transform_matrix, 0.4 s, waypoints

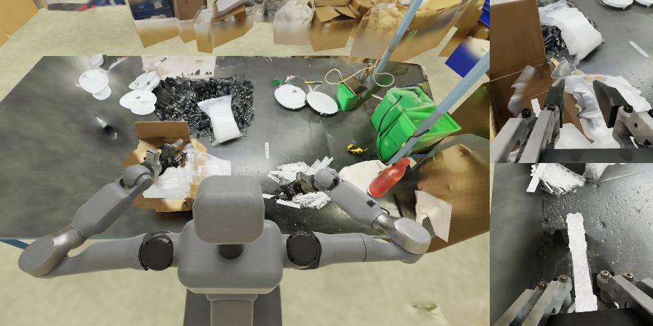R 334 -182 85, 8 66 -75, 99 -10 1, 18. L 478 240 242, 76 -36 -54, -43 -90 -1, 34. Camera -194 -23 1252, 52 -2 -85, 0 -100 2
right matrix: 0.068 0.995 0.075 0.334 0.743 -0.101 0.662 -0.182 0.666 0.011 -0.746 0.085; gripper: 0.018
left matrix: 0.483 -0.430 0.763 0.478 -0.242 -0.903 -0.355 0.240 0.842 -0.013 -0.540 0.242; gripper: 0.034

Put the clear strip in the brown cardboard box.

right matrix: -0.006 0.998 0.058 0.376 0.686 -0.038 0.727 -0.117 0.728 0.044 -0.684 0.126; gripper: 0.011
left matrix: 0.279 -0.800 0.531 0.450 -0.416 -0.599 -0.685 0.153 0.866 -0.030 -0.500 0.221; gripper: 0.039
